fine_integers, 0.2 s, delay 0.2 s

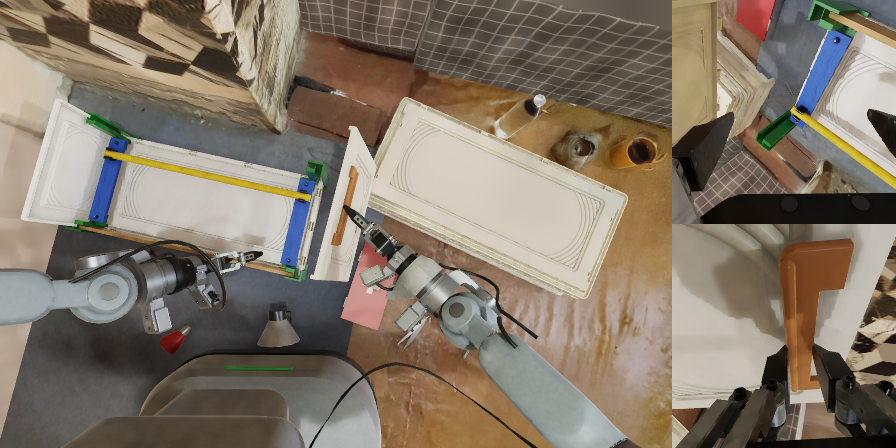R 393 -212 409, 69 69 -23, 8 24 97, 20. L 305 12 311, 19 -56 -81, -12 80 -59, 101. Camera 303 -199 1137, 9 2 -100, 0 -100 -2
39291,-21211,40857,6997,19925,15053,1996,30455,1183,31130,-2607,28424,-9115,10119

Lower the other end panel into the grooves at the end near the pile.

38973,-16502,40778,6989,18879,16565,0,30455,1183,31130,-2615,28428,-9129,10136
